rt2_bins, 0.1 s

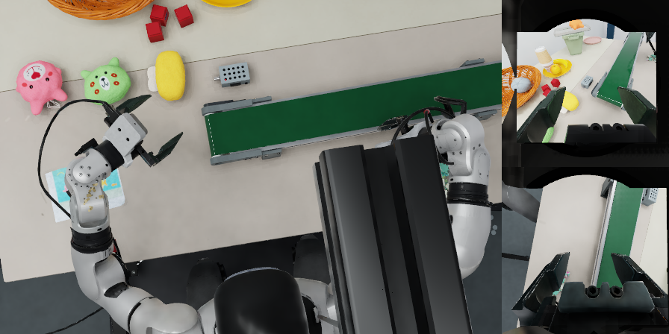R 254 -277 125, 16 44 -89, 95 16 25, 66. L 367 112 188, 50 -80 -34, -86 -50 -10, 82. Camera 89 7 1240, 15 -3 -99, -18 -98 0

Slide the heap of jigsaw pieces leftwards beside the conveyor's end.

0 120 116 120 114 129 145 48 128 128 128 128 128 128 0
